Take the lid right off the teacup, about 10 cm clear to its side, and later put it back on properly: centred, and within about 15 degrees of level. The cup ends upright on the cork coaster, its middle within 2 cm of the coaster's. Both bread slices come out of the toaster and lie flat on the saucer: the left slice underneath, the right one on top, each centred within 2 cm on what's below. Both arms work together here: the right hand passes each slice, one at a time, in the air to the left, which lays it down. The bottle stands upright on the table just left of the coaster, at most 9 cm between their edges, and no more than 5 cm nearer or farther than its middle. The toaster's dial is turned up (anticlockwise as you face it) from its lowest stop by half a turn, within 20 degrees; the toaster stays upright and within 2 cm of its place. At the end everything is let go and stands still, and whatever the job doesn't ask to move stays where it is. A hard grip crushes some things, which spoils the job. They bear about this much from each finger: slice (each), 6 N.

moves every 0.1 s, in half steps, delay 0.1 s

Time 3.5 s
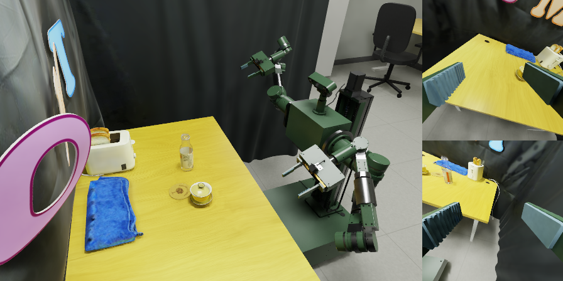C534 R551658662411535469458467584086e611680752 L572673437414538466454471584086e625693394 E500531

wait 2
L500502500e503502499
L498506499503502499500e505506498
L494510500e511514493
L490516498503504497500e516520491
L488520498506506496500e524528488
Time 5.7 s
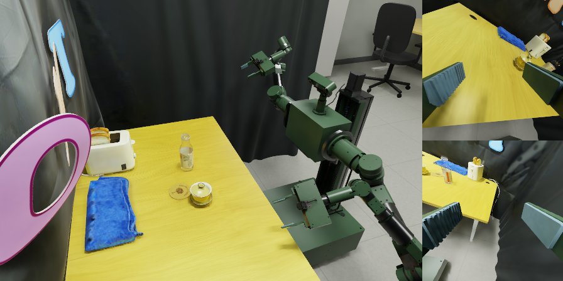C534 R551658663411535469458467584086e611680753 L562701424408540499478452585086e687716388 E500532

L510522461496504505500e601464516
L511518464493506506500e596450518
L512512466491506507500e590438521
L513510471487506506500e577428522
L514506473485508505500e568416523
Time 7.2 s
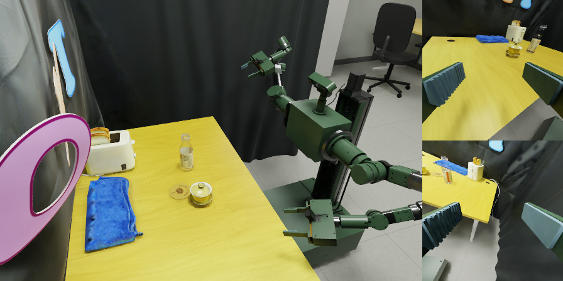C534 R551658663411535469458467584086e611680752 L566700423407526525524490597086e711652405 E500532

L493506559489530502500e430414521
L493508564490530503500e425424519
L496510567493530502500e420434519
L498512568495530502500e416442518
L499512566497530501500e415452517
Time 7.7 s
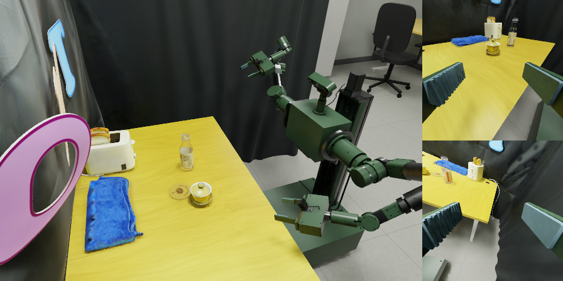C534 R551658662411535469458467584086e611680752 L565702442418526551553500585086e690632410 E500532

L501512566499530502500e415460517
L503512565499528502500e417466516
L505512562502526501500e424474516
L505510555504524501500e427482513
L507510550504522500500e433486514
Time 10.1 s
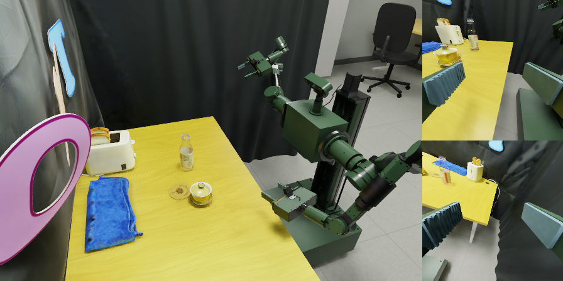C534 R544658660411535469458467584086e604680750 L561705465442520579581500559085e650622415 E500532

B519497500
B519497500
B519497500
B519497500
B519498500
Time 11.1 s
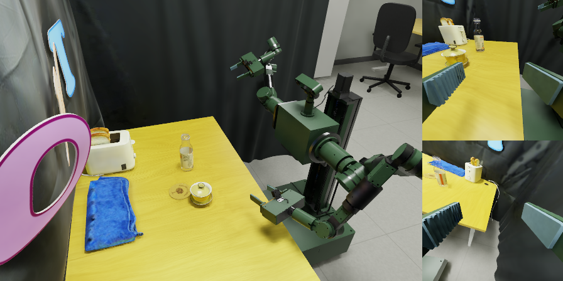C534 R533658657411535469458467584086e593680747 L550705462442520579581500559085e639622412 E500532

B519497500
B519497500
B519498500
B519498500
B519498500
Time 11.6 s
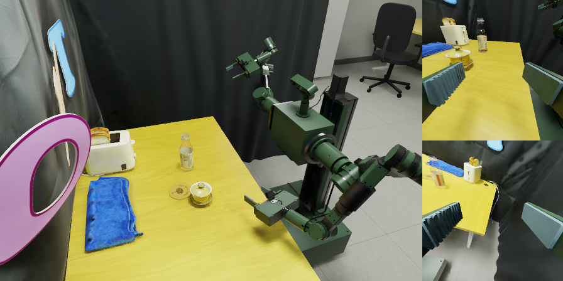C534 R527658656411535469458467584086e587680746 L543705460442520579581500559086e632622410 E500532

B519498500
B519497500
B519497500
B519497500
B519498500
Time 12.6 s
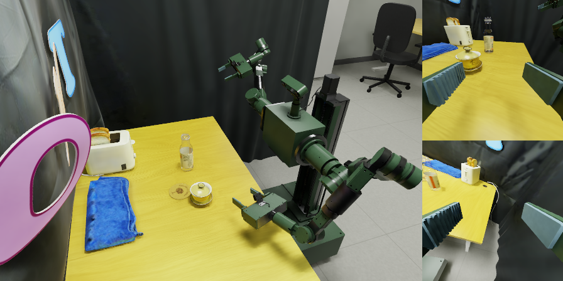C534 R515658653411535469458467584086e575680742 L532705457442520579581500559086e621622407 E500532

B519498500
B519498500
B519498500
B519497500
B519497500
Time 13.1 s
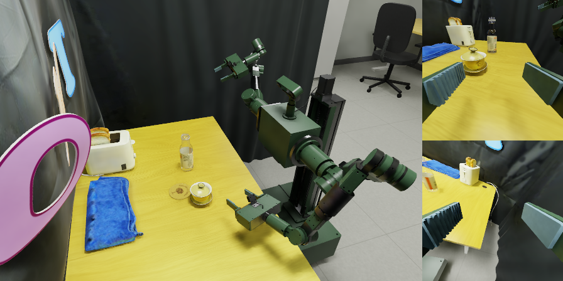C534 R509658651411535469458467584086e569680741 L526705455442520579581500559086e615622405 E500532

B519497500
B519498500
B519498500
B519498500
B520497500
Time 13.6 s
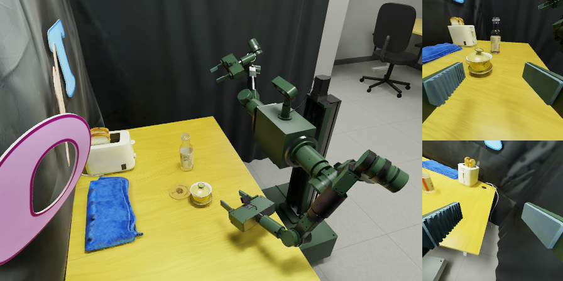C534 R503658649411535469458467584086e563680739 L520705453442520579581500559086e609622404 E500532

B520497500
B520497500
B519498500
B519498500
B519498500
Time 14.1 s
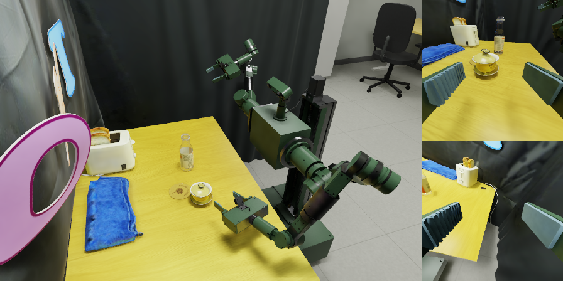C534 R497658647411535469458467584086e557680737 L514705452442520579581500559086e603622402 E500532

B519497500
B519497500
B519497500
B519498500
B519498500
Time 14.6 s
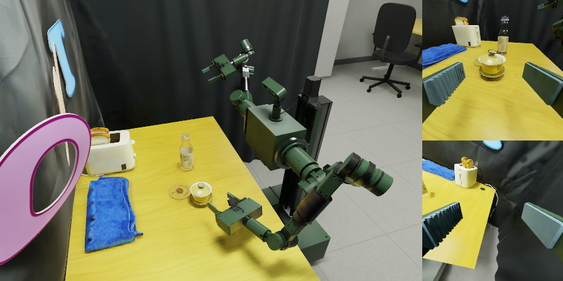C534 R491658646411535469458467584086e551680736 L508705450442520579581500559086e597622400 E500532

B519498500
B519497500
B514498500
B509498500
B505499500
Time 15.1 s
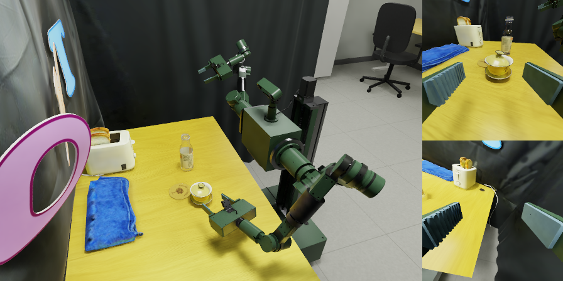C534 R487658645411535469458467584086e547680735 L504705449442520579581500559086e593622399 E500532

hold
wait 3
Re500496500
R498492499502502501500e505488498
R497484497504504500500e511472493
R496476494506504500500e514458490
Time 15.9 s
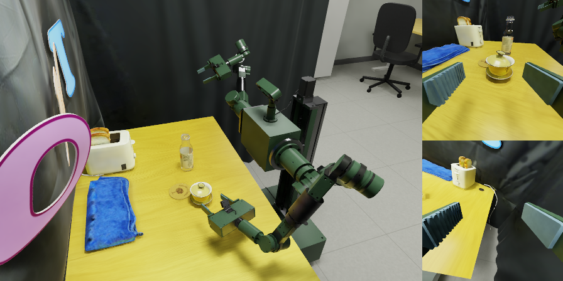C534 R486657644411536471459466584086e547676733 L503705449442520579581500559086e592622399 E500532

R493470491508504501500e514448486
R490464486511506500500e514434480
R487458478513506500500e512418473
R483454466515504501500e506408466
R479452454517502500500e497398456
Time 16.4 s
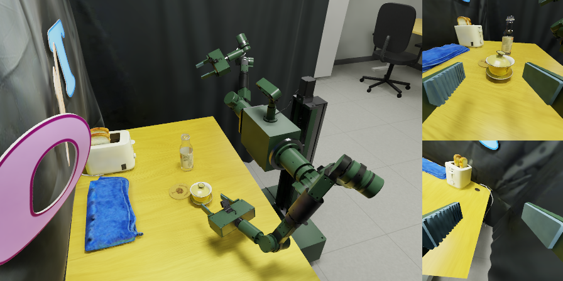C534 R483645638410537480463456582086e549655725 L503705449442520579581500559086e592622399 E500532

R474452439520500499500e487388444
R469456422522498499500e476386433
R463464405522494498500e459384421
R459470387523490496500e440386408
R457484369525486495500e425394398
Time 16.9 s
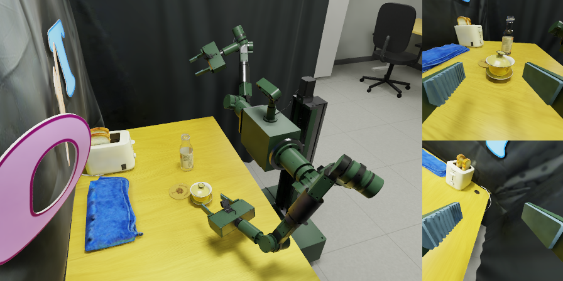C534 R475635617411541483460443571086e541630708 L503705449442520579581500559086e592622399 E500532

R459500352524480494500e412406386
R462516339522476491500e396420376
R468534333520476486500e387438367
R476550323517472483500e379456359
R486568320515470482500e374478355
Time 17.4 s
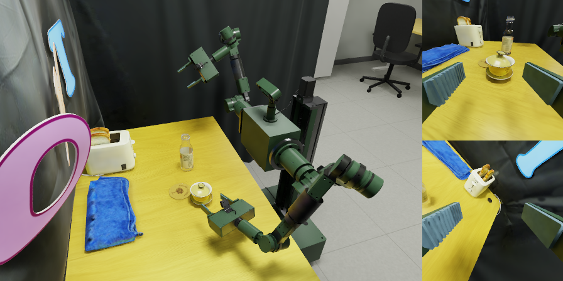C534 R466640574420554473441436549086e515612676 L503705449442520579581500559086e592622399 E500532

R500578321512468479500e372500355
R512590328509468476500e375522358
R526596337506468472500e384540359
R540594346504470472500e393556367
R547588360500472470500e406568374
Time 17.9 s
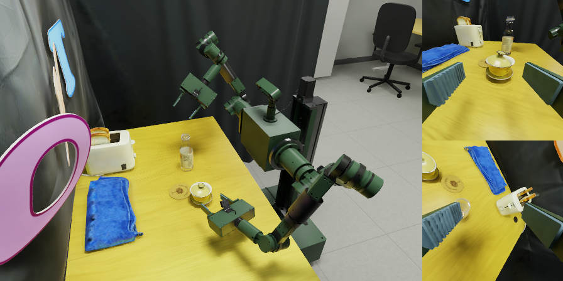C534 R471662530444571457418449524086e485617640 L503705449442520579581500559086e592622399 E500532

R556584371498474470500e416580382
R561576388498478470500e431582393
R559568403497480469500e444584405
R558556417495482473500e455580419
R554548430496486475500e466576430
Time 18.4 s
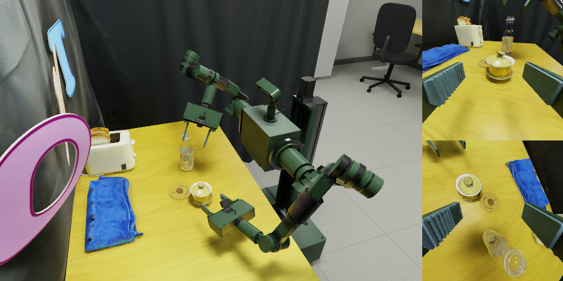C534 R487681499477581446403476505086e467638612 L503705449442520579581500559086e592622399 E500532

R547536443498488478500e477566442
R537528456496492482500e482554455
R526518471497496486500e490538471
R516510485498496493500e495520483
R507504494e498508493
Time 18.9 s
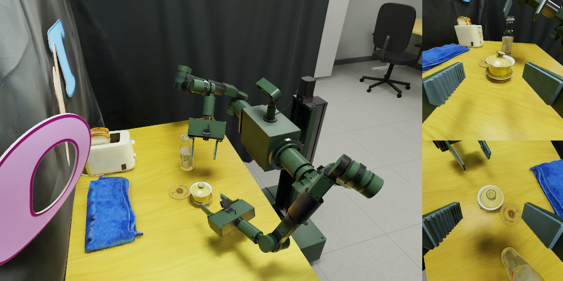C534 R495687490490581443401488500086e462649602 L503705449442520579581500559086e592622399 E500532

hold
hold
hold
hold
R500506494500500500464 L495510507502506501500
R499514487500500500464 L493522514502512501500
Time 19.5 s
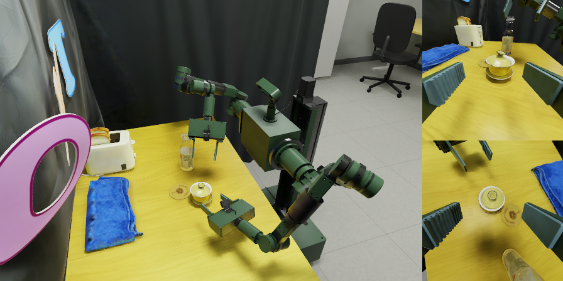C534 R495687489490581442401488500071e462651600 L503706450444519580582499558086e588624399 E500532

R499532474500500500480 L489542524501522498500
R496546464 L484554532501530498500
R494556459 L487548529501524498500
R495560456 L492536521501516498500
R496556460 L497516509500508500500
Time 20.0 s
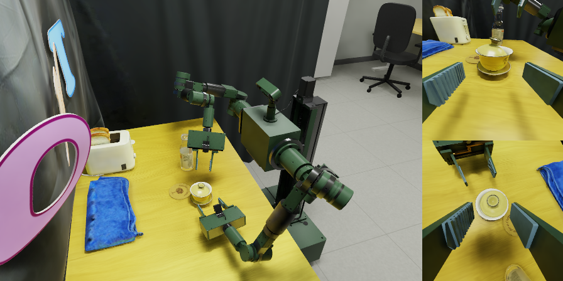C534 R494699480490581442401488500052e462656594 L500716456461519590592498540086e573631396 E500532

R496552464 L499504504
R496542471
R496532477
R497522486
R499514491
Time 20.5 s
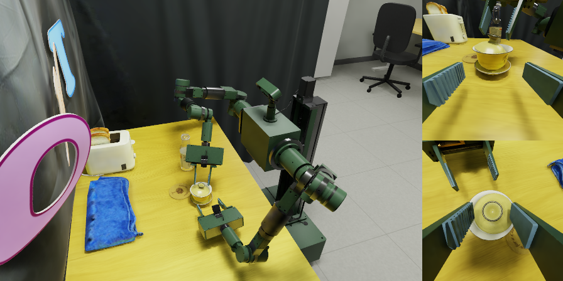C534 R492709473490581442401488500052e462662589 L500717457462519590592498539086e570632397 E500532

R500506496500500500468
R501502498500500500468
R500500500500500500484
R500500500500500500492
R500500500500500500492
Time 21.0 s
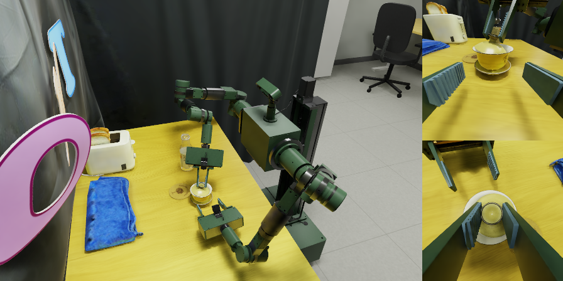C534 R492710472490581442401488500028e463662589 L500717457462519590592498539086e570632397 E500532

R500500500500500500492
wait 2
R500490500
R500480500
R500460506500498500490
R501444515500496500490
R499426538503490499490 L495502509
R496418556503486497490 L491502518
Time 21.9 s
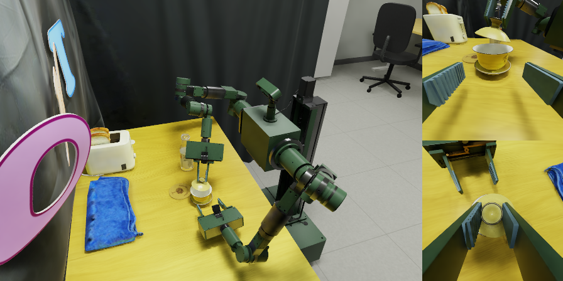C534 R493699476493582443401488495028e463658592 L499717457462519590592499539086e569632397 E500532

R494410574502482494490 L483506534
R491406586502480494490 L478508549
R493402589505480493490 L475510557
R494402590505478493490 L474510559
R492404589502478494490 L480510548
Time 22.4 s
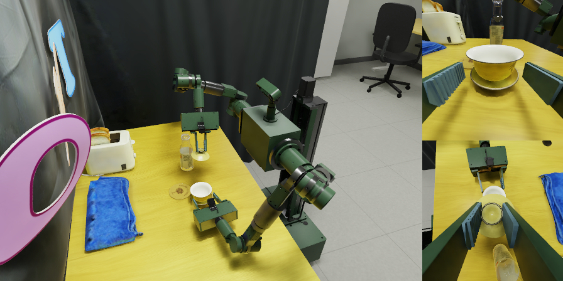C534 R492672501511584447404495473028e459651606 L493719470461519590592499539086e562633401 E500532

R492404589502478494490 L485510539
R493414583504480495490 L490506526
R495420575504482495490 L494504517
R498442552501488496490 L497502507500500500483
R498462533501492498490 L499500502500500500483
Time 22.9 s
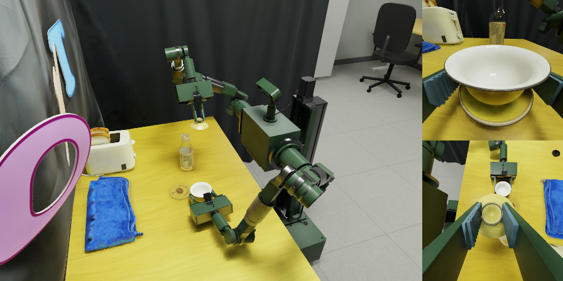C534 R490652519522585451409499458028e460645614 L491720476462519590592499539078e558634403 E500532

R499482515 L500500500500500500491
R501494503 L500500500500500500491
L500500500500500500491
L500500500
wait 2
L500490500
L500480500
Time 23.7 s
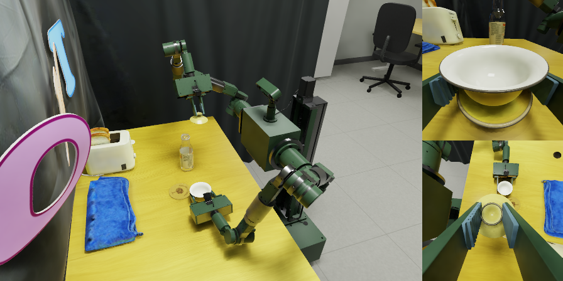C534 R490651521522585452410500457028e460644615 L491720476462519590592499539078e559632404 E500532

L492468504500496500490
L484458509500494500490
L457462523500484500490
L434472535500474500490
L416490543500468500490
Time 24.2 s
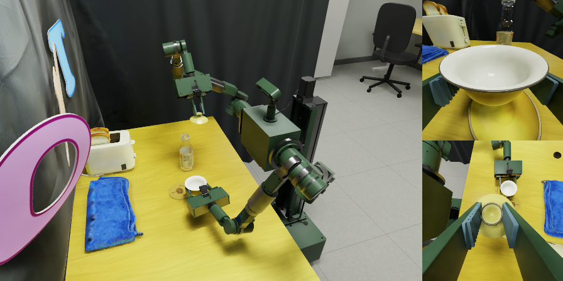C534 R490651521523585452410500457028e460644615 L482712480451520585586499551078e559629408 E500532

L405506548500464500490
L427526541501472498490
L450538526501480498490
L475542516501490498490
L493540508
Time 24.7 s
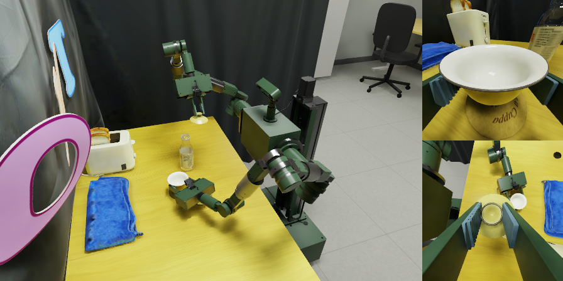C534 R490651521523585452410500457028e460644615 L465718489433520572573499568078e548630416 E500532

L499524502
L500510500e486502514
L500504500e490498515
hold
hold
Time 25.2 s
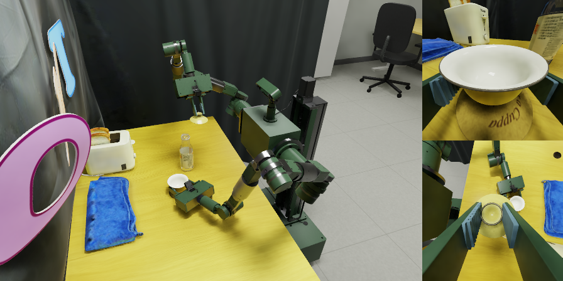C534 R490651521523585452410500457028e460644615 L465721490433519572573499568078e544633418 E500532

hold
L501502498500500500514
L501500498500500500509
L507498492
L514494486
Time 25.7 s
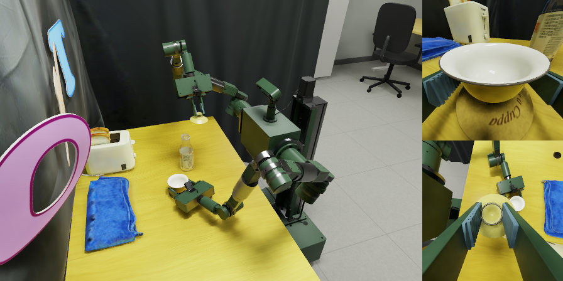C534 R490651521522585452410500457028e460644615 L465722489433520572573499568086e545632417 E500532

L528490472e524484492
L539488459e536480484
L550476463498498499500
L557464474
L560446505495498496500
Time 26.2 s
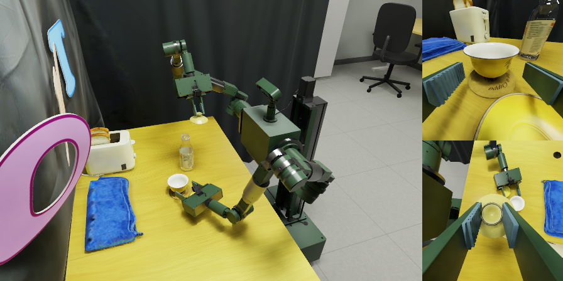C534 R490651521522585452410500457028e460644615 L478716481433522571572498569086e557623418 E500532

L561438531494496493500
L550436561491496495500
L537442578491494495500
L516460595492496493500
L494476602490496492500
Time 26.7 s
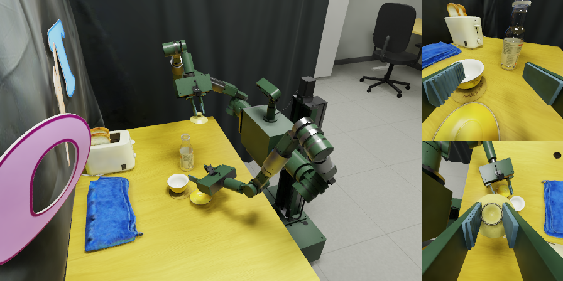C534 R490651520523585452410500457028e460644615 L488703497431530566569498572086e571609434 E500532

L487486598489496494500
L482492594491496495500
L486498565495496496500
L493498542
L495500519
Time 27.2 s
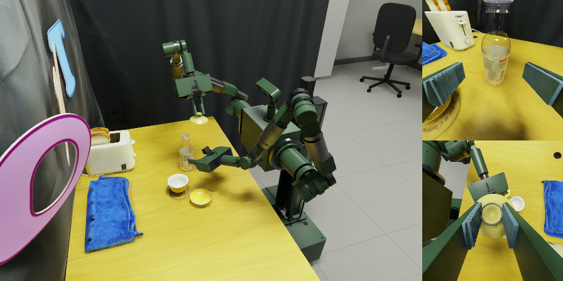C534 R490651520523585452410500457028e460644615 L484702518431537562566499575086e573602460 E500532

L498498506
hold
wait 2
L494502504
L488504510
L475510521
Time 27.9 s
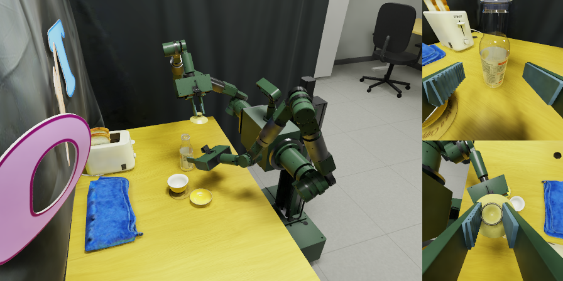C534 R490651520523585452410500457028e460644615 L483702518431537562566499575086e571603464 E500532

L466514528
L461520535
L458524538
L464522533
L472518528
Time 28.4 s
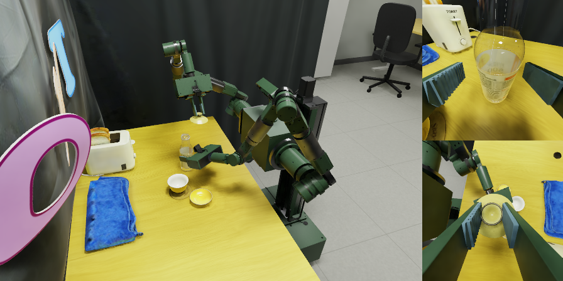C534 R490651520523585452410500457028e460644615 L472707527431537562566499575086e563606471 E500532

L482510519
L489506511
L493504506498500499468
L497502501498500499468
L500498500500500500483e496500483
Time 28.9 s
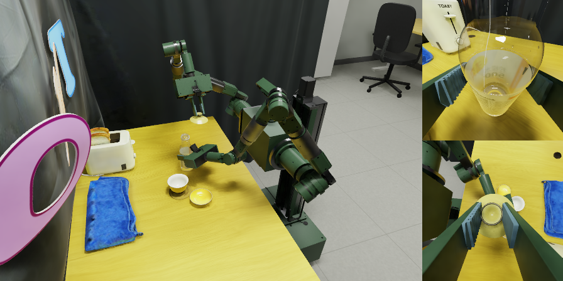C534 R490651520523585452410500457028e460644615 L470708530431538561566499575063e559609474 E500532

L499498502500500500491e494500481
L500498500501500498491
L500500500500500500491
hold
hold
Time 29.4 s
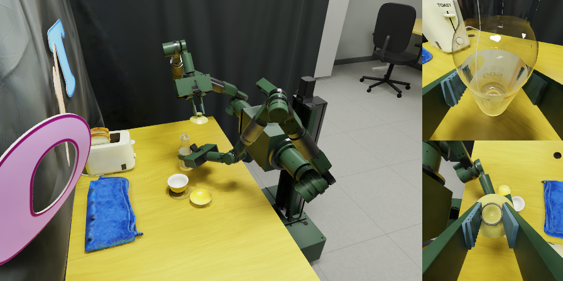C534 R490651520523585452410500457028e460644615 L470708530431538562566499575063e559608473 E500532

hold
hold
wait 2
L500490500
L500482500
L503468497
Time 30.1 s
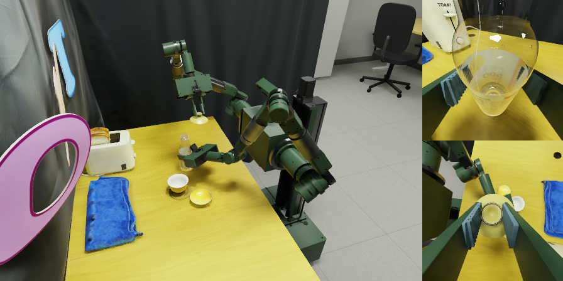C534 R490651520523585452410500457028e460644615 L470707530431539561566499575063e561607470 E500532

L507456492
L523458472
L538464455
L556478431
L568490414
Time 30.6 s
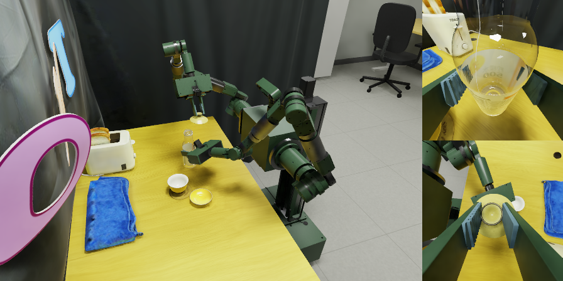C534 R490651520523585452410500457028e460644615 L478698521431539562566499575063e572603457 E500532

R496512494500508500490 L566496403
R492524488500516500490 L558496396
R482548478500532500490 L539498391
R473568469500546500490 L521496386
R470584461500554500490 L496496385
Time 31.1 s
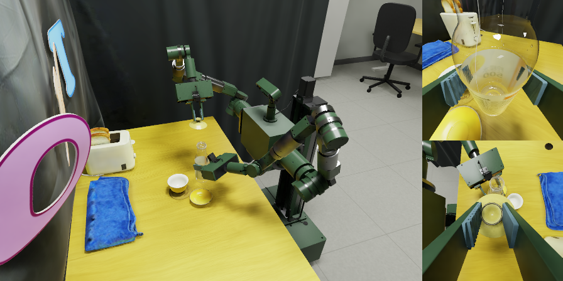C534 R486662515508585447401500484028e459646617 L491698490431539562567500574063e588607425 E500532

R467594458500560500490 L476498387e541554385
R467598458499562502490 L454498393e515550414
R467596458499560502490 L436500402
R470588461501554503490 L433508417
R473578464501550503490 L430516429
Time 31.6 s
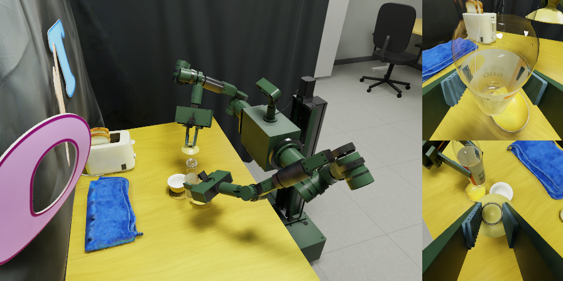C534 R477687504479585451409501541028e459646614 L476699463431538561566499575063e589618404 E500532

R484554475500534500490 L450530451
R491534484500518500490 L468540471
R496516492500508500490 L483540487
R498504499 L495538496
L500524500
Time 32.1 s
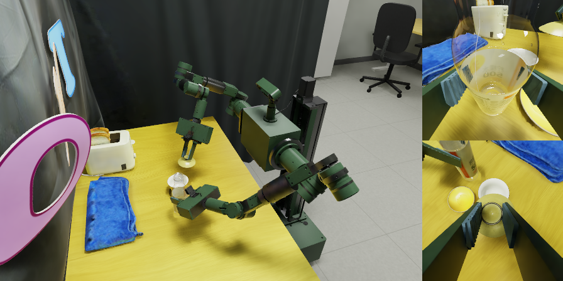C534 R475694501473585455415500552028e461646608 L470707458431538561566500575063e581623401 E500532

L500512500
L499504502
hold
hold
hold
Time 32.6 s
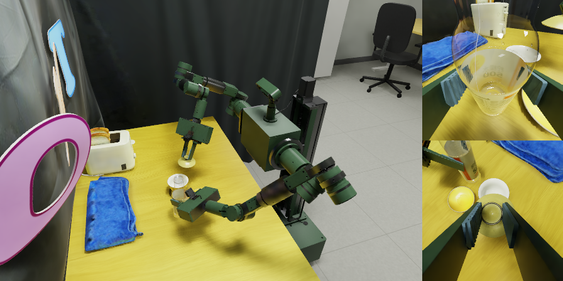C534 R475694501473585455415500552028e461646608 L470709458431538561566499575063e580624400 E500532

R493506489 L501500498500500500523
R487512478 L503500499500500500523
R474524460 L509496493500500500511
R465536446499500497490 L516490487
R466548447 L530482471
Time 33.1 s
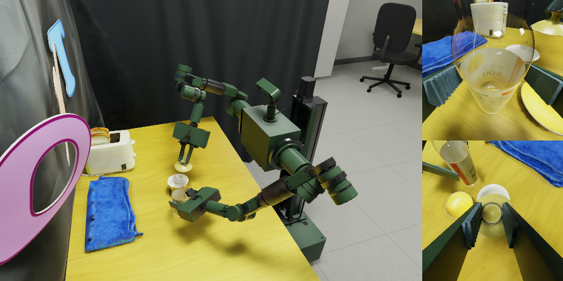C534 R470698493473585454415501552028e460650604 L471708457431538562567499575086e583624399 E500532

R472554453496500499490 L545474459
R484548473 L549470454
R493538491 L549470454
R497522497 L536478466
R498510499 L523484479
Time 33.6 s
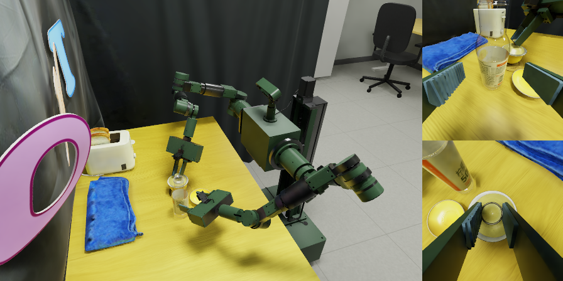C534 R465709487474584453415503552028e459657600 L483702446431538562566499575086e596621399 E500532

L512492490
L503496497
hold
hold
R500500500500500500518
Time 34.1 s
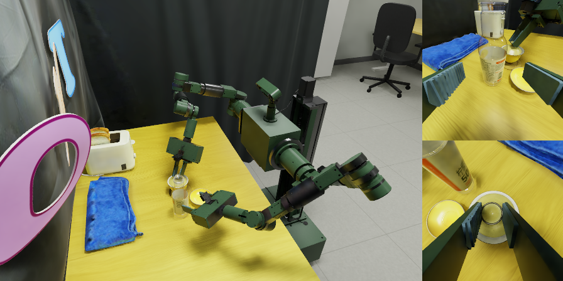C534 R465709486474584452415503552028e459657600 L485701445431538562566499575086e600621399 E500532

R500498500500500500518
R505492504500500500508
R505484508
R498476523496506499500
R491472535493510497500
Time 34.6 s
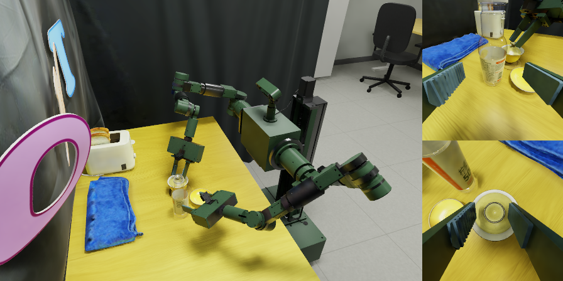C534 R466706489473583452416504554046e456657606 L485701445431538562566499575086e600621399 E500532

R464484555481520495495
R442498570471532493495
R420510581465540491500
R409522588461542490500
R404526590459544491500
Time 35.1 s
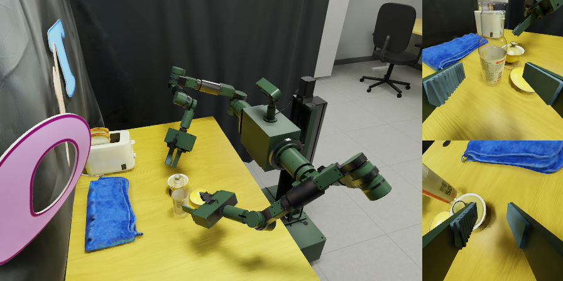C534 R448707509461569439439531573042e450662631 L485701445431538562566499575086e600621399 E500532

R407526589459546491500
R406526591461546490500
R407524589459544489500
R415524584463540490500
R424524578467536492500
